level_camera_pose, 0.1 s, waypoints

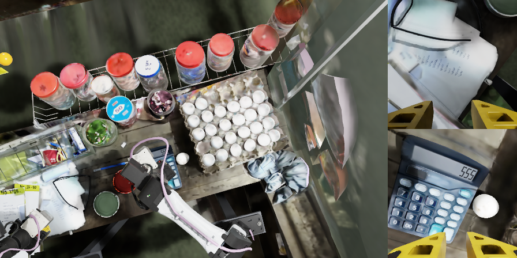R -114 1074 -86, -2 98 21, 78 -12 62, 14. L -501 1069 -269, 18 96 19, 75 -1 -66, 30. Camera 1235, 0 100 5, 100 0 0
R472768229498598521578488562014 L375767183518596519575499434030

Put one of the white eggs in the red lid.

R472768229498598521578488561011 L375767183518597519575499434030
